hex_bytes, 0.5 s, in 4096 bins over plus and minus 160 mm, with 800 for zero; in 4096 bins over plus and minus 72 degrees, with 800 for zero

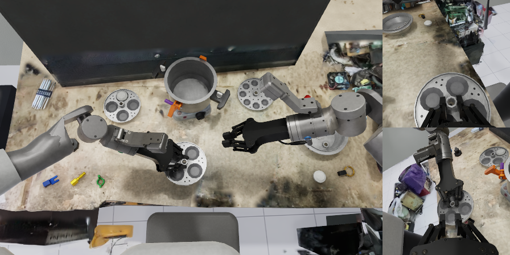R 82 610 192, -90 43 -6, 14 41 90, 16. L -23 739 168, 85 50 -20, -23 0 -97, 18. Camera 849, 0 94 34, 100 0 0

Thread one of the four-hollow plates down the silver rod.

800800800800800800C627B27FF834800800800FFF
